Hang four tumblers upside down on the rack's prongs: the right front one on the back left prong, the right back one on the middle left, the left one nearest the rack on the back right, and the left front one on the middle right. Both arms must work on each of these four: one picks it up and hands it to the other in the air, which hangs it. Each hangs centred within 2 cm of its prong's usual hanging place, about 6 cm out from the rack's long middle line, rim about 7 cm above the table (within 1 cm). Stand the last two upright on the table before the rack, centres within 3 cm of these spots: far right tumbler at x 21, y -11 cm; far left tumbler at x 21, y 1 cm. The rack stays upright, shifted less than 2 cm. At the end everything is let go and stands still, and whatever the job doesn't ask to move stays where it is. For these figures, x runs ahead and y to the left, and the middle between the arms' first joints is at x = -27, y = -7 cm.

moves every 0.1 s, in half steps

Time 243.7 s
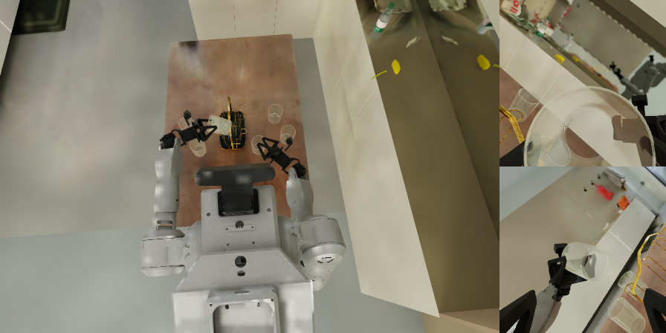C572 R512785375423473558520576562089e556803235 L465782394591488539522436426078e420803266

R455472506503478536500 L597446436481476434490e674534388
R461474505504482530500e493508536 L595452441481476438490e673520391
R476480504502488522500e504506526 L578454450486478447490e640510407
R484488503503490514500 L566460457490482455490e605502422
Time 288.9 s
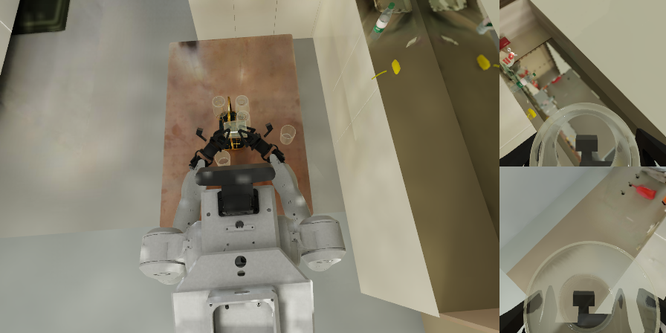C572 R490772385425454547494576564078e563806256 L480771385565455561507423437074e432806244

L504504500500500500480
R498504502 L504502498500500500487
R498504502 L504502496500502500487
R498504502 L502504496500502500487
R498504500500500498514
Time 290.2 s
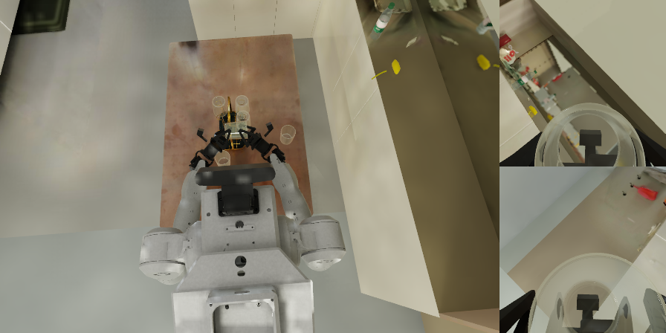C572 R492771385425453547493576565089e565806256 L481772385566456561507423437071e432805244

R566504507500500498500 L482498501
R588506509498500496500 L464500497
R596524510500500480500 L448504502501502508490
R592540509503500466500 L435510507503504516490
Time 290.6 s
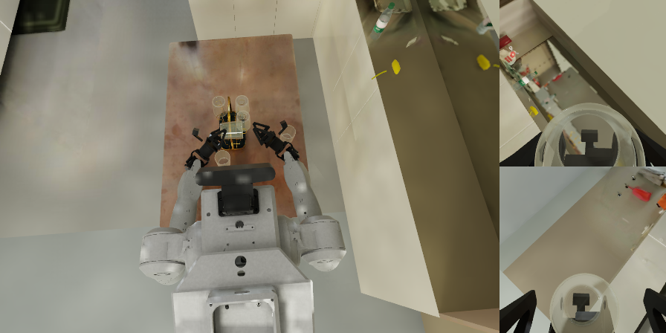C572 R508773388422459547499576565089e575804257 L475772385567457560508423437071e427805245

R590556509504500452500 L440516519506510531490
R593562511502500444500 L447518530509512541490
R587568511503500440500 L448520542512514551490e398472570
R587570513503502438500 L444520546514516553490e395464578
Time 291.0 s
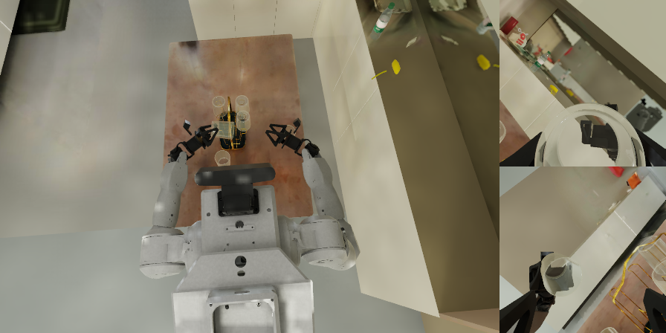C572 R524784390412487547526569568089e596797259 L465777390582475551522431431071e409800254

R585570513503502440500 L446522550512516555490
R583568513503500440500e581454511 L448520552512516555490
R579566512503500442500e571456512 L456520551514516555490
R577564514505502442500 L458518553514516555490
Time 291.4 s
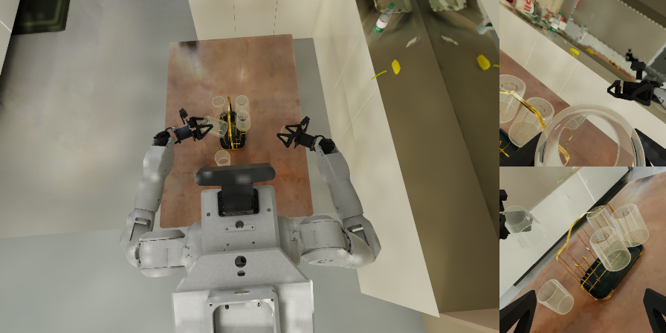C572 R540796393415522548552550569089e612788261 L457783398592505539536449422071e391791270

R571564512505500442500 L465516555514516555490
R569566510503500442500 L474512554514514549490
R548538508501500466500 L479504542509508535490
R546538508503502466500 L487502543509508535490
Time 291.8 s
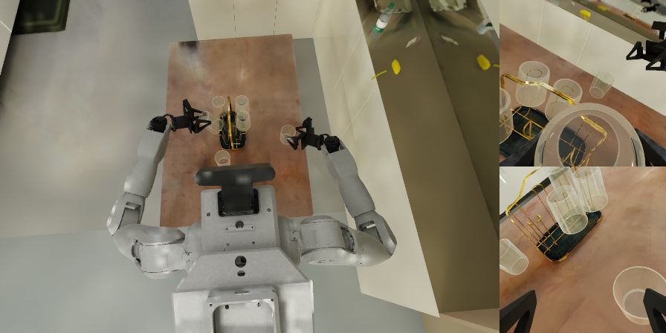C572 R552807395427547549566530569089e623780264 L454787406590529531541466415071e382781283

R528526504502500476500 L492502529508506525490
R538540505501500464500 L497510536507508533490
R528524504500500476500 L493498532506506523490
R537528511504502470500 L506508545509510537490
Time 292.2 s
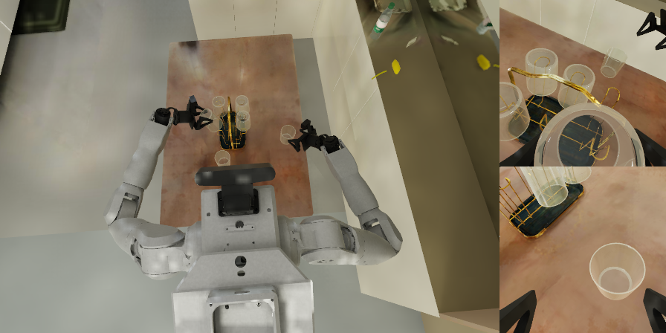C572 R558815395437560550570516569089e626776266 L455791410585545526540476412071e380776292

R541536513505502466500 L514506553512512545490
R528552522503500464500 L525510562516514551490
R508556529500500474500 L535502561514514545490e521460586
R497542538503502486500 L534494553513510535490e524470572
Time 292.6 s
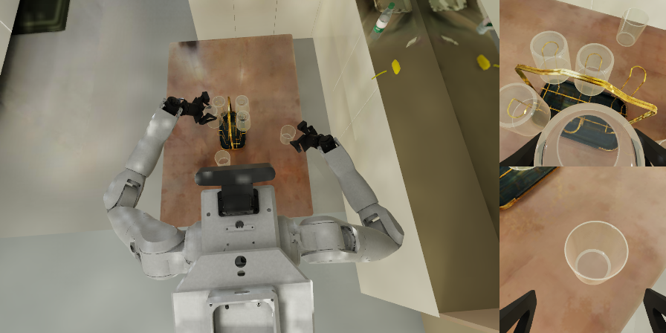C572 R561825399450570550572501570089e627775270 L459795418570567523536494407071e381769304

R487528533 L531490543510506525490
R488514519 L514490523505502510490
R495506508 L501496512
L489502507
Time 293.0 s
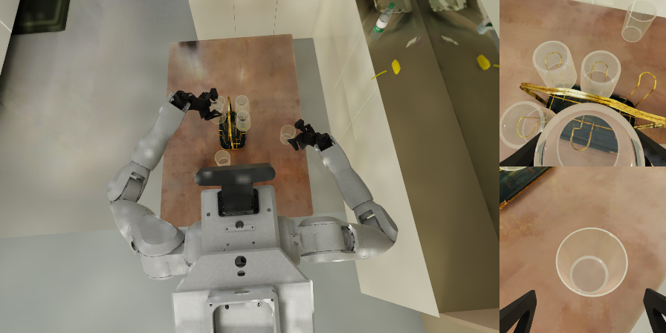C572 R559827402450570551572501569089e624778273 L464794421567571523533499406071e384767310

L489502507
L492500505
L494500506
L494500504
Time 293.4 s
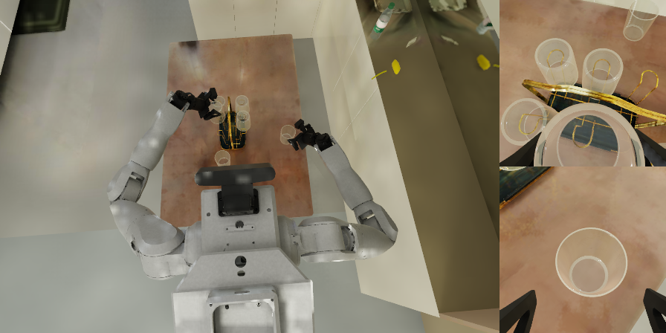C572 R559827402450570551572500569089e624778273 L463794421566571523533499406071e384767310

L496502502
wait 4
R500504502 L506500506
R498508504 L511500509
R497514508 L515512511498500502490
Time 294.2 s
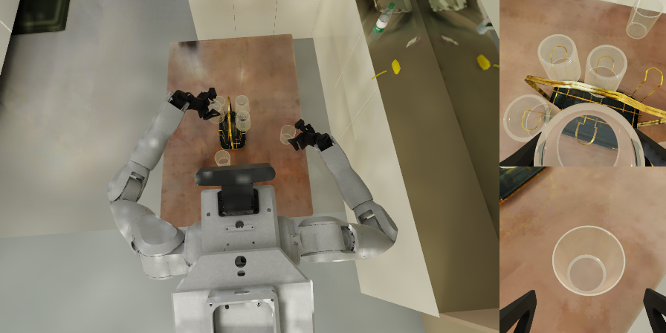C572 R560828402451570552572500569089e624778273 L462795422565572524535499406071e384767310

R493520511 L519520512
R489522517 L518538505
R482526519 L512550501
R478528522 L506566498
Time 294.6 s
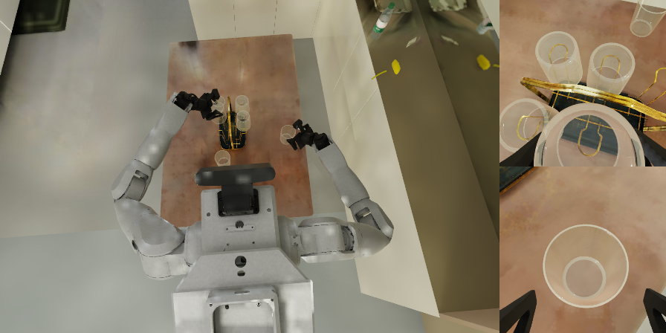C572 R558834405452571552572499569089e621780276 L464801424565572524534500406071e387769311

R476530526 L506572498
R476526526 L510572497
R476522526 L510568497
R480518520 L512554495
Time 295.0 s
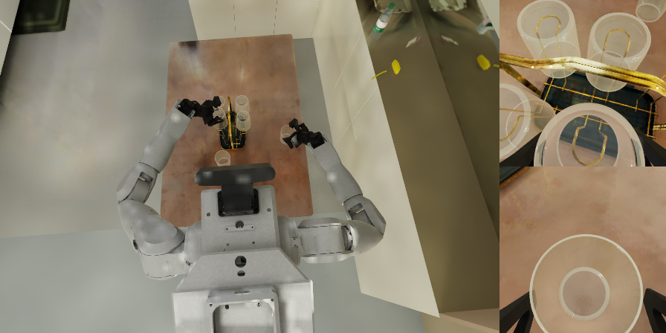C572 R554839410451570552572499569089e616783280 L465816423565573523535499406071e390773310

R485518517 L510544497
R487512513 L508524501
R491510509 L506518502
R494504506500500500475 L506512498500502500516
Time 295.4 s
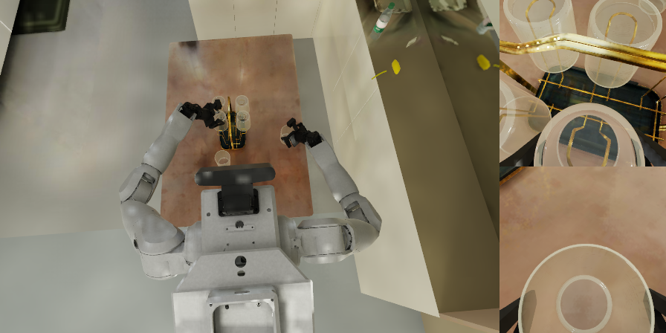C572 R552842412451570552572499569084e613785282 L465821424565573523535499406071e392774309

R498500502500500500475 L506506498500502500516
R498500500500500500486 L506500498502502500514
R500500500500500500489 L504502498
R500500500498500500489 L504502496
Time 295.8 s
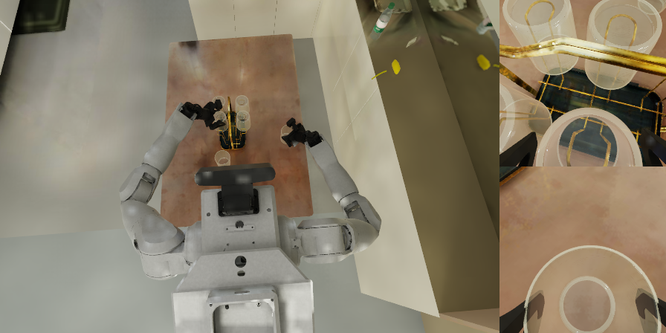C572 R552842412451570552572499569076e613785282 L465821424565572523534500406086e392774309

R500500500498500500489 L502504496
L502504496
R494484500 L494492496
R488470499 L486480495
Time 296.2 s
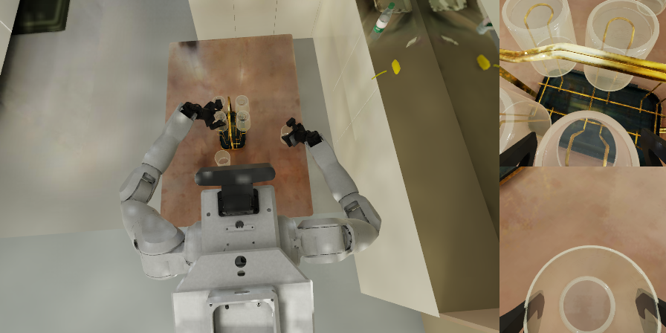C572 R552842411452571551573500569076e613785282 L466820423565572523533500406086e391774309

R474448494 L475458490
R460426493 L455446486
R437428479 L441426483
R421444464 L435418481
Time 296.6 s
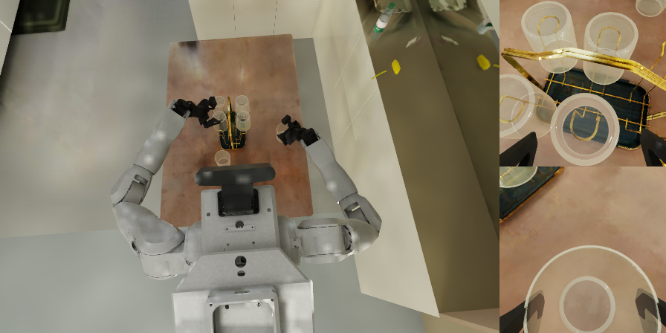C572 R544830409453572552573498568076e612786281 L459808420566572523533500406086e385770307

R398472444 L439424481
R381494428 L443434485e461478481
R372510422 L459456487e475488484
R374512424 L473470490
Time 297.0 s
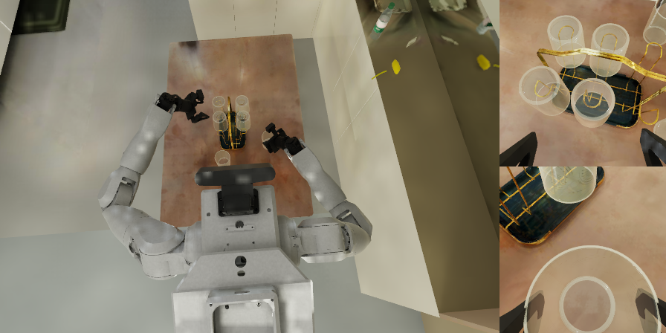C572 R523830396453572551573499569076e605792275 L448793420565571525534502406086e377766304

R381514430e448532470 L491494489
R385514435e448530474 L499504492
R398508446 L500506496
R413508455 L500506496
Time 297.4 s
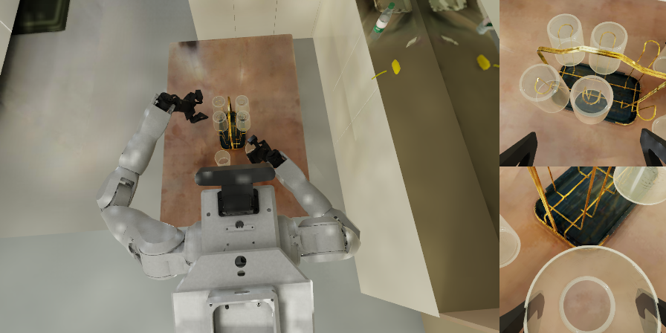C572 R503835383453572551572499569076e595797270 L447793419565572525534501406086e376765303

R435506465 L500504496
R452502474
R479498490
R494494502e506498506
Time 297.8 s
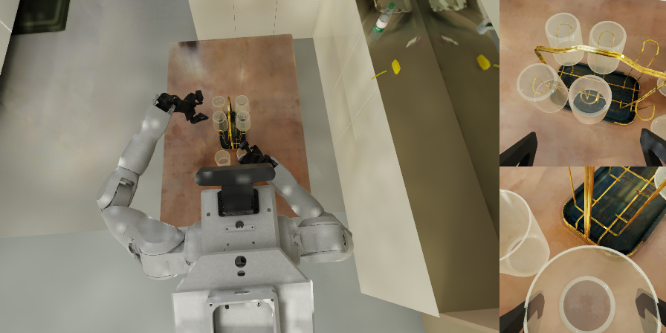C572 R494836378451572550572501569076e589800267 L448793418565572524534501406086e376765303

R502492504e509496509
R502492506
R500492506
R498490506
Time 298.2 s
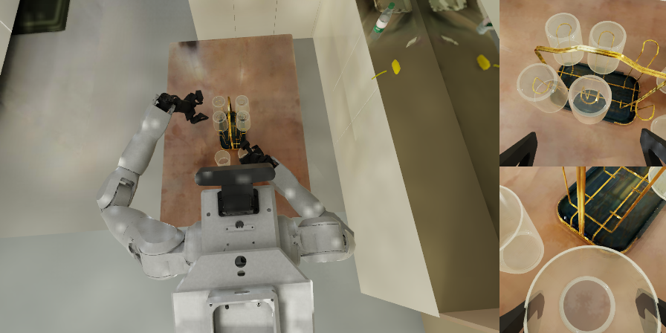C572 R495837379452572551573499569076e591799268 L448793418565572524534501406086e376765303

R496492504
R498494502
hold
hold
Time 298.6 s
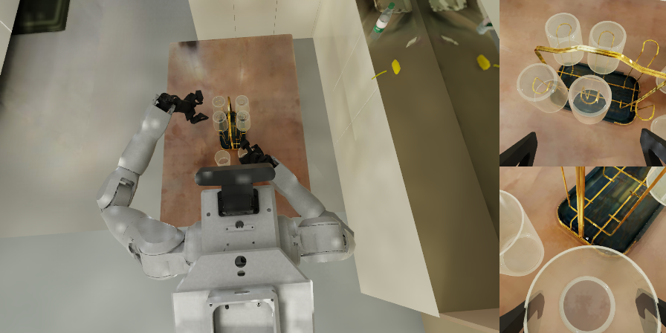C572 R495836379452571551573499569076e591799268 L448793418565572524534501406086e376765303

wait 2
R500508500
R500514500
R502528498
R500536494
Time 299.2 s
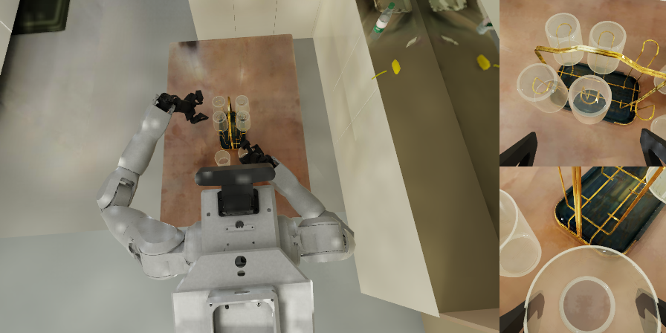C572 R495838380452571552573500568076e591799268 L448793418565572524534501406086e376765303

R500534494
R500530494e511494507
R498518494500500500515e513494509
R502506500500500498515
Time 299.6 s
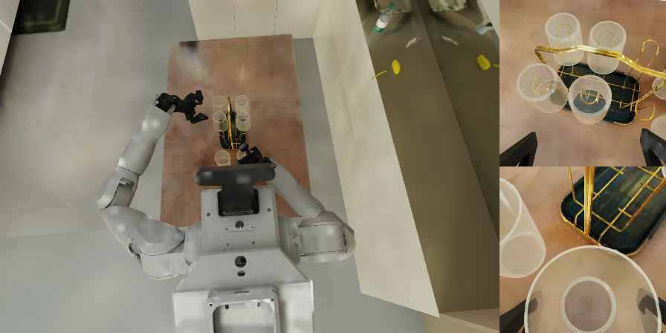C572 R493841379450570552572501569083e591799269 L448793418565572524534501406086e376765303

R508508501500500496512
R508510499
R508512495
R508512495
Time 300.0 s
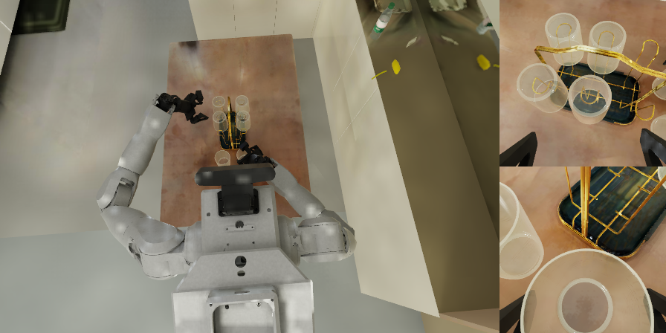C572 R493841379450570552572500569089e592799269 L448793418565572524534501406086e376765303

R506510496
R511490491
R517470483
R531440464
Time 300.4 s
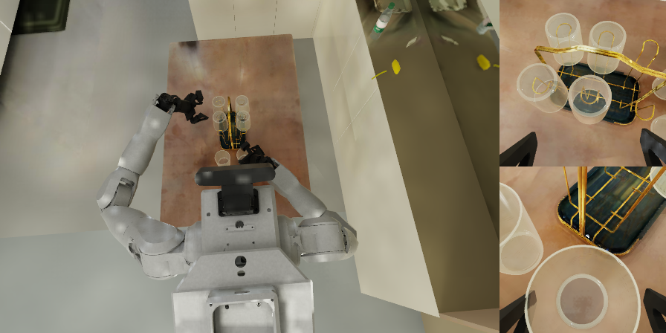C572 R496837378451570552572499569089e595797268 L448793418565572524534501406086e376765303

R542422453
R549414444
R549416440e571462468
R538438449e564464481
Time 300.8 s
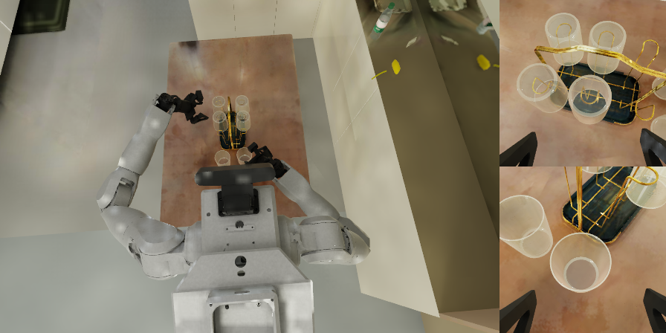C572 R505819368451569553573499569089e605793262 L448793418565572524534501406086e376765303

R531458464
R517484483
R503496490
R495504492
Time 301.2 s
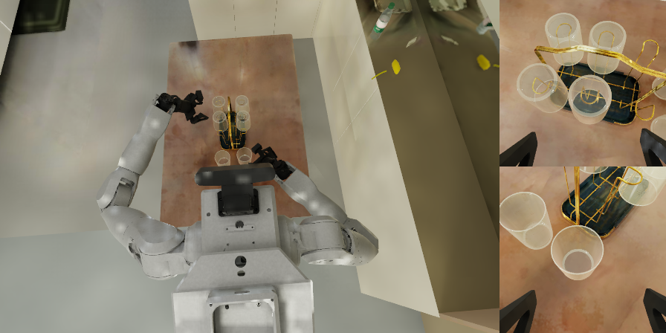C572 R509816366452570553573498569089e610789260 L448793418565572524534501406086e376765303

R496504494
R496502496
R496502496
R498502496
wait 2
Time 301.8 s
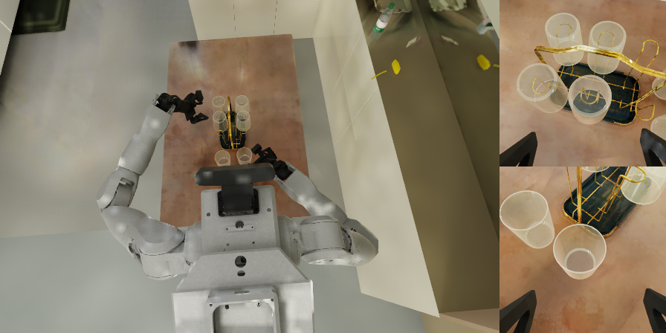C572 R508816366452570553573498569089e610789260 L448793418565572524534501406086e376765303

hold
hold
hold
hold
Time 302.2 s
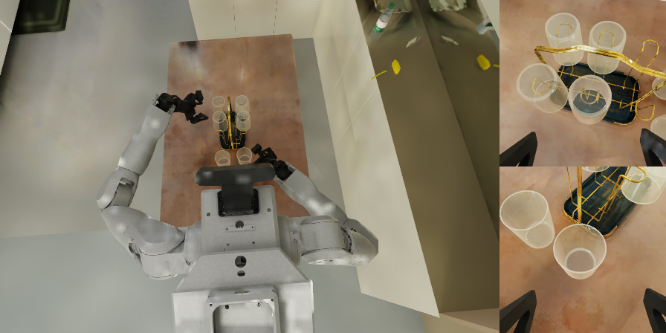C572 R508816366452570553573498569089e610789260 L448793418565572524534501406086e376765303

hold
hold
hold
hold
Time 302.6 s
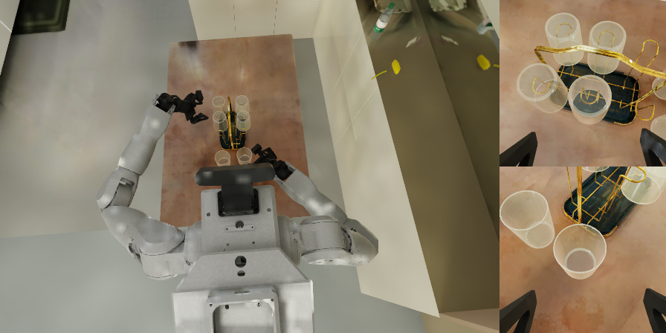C572 R508816366452570553573498569089e610789260 L448793418565572524534501406086e376765303

hold
hold
hold
hold
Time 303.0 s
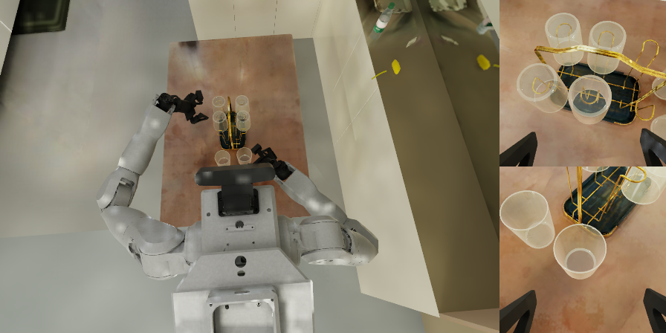C572 R508816366452570552573498569089e610789260 L448793418565572524534501406086e376765303

done
